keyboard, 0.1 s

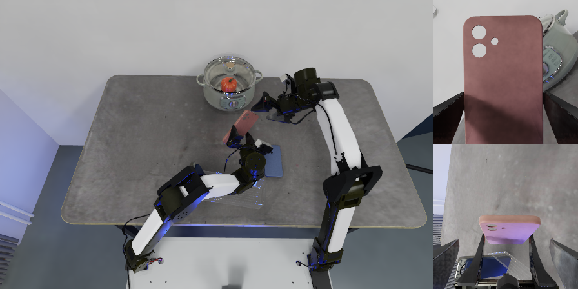R 159 663 525, -71 67 21, 70 69 15, 87. L 94 744 506, -20 1 98, 70 70 14, 74. Camera 925, 1 86 52, 100 -1 0

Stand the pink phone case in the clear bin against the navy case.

L> x41
